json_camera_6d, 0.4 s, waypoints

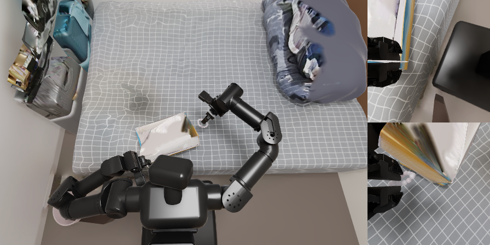R 137 -15 1229, -27 34 90, 64 -64 43, 12. L -231 259 1175, 12 28 95, -92 39 0, 4. Camera 1360, 0 -36 -93
{"right": {"position": [0.137, -0.015, 1.229], "rotation": [-0.720, -0.693, 0.041, 0.639, -0.638, 0.430], "gripper": 0.012}, "left": {"position": [-0.231, 0.259, 1.175], "rotation": [0.373, 0.878, -0.302, -0.920, 0.392, 0.004], "gripper": 0.004}}

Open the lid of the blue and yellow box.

{"right": {"position": [0.137, -0.015, 1.229], "rotation": [-0.719, -0.694, 0.041, 0.640, -0.637, 0.429], "gripper": 0.000}, "left": {"position": [-0.236, 0.206, 1.107], "rotation": [0.389, 0.803, -0.450, -0.906, 0.423, -0.028], "gripper": 0.000}}
